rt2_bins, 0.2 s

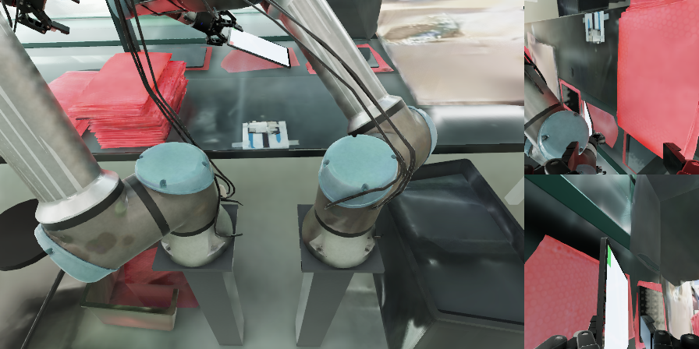R 755 115 109, 33 -77 -55, 5 -57 82, 47. L 448 481 290, 35 -71 -61, -2 65 -76, 87. Camera -343 -10 565, 68 3 -74, 2 -100 -2

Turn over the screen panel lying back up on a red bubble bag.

0 128 135 112 149 130 128 103 128 128 128 128 128 128 0
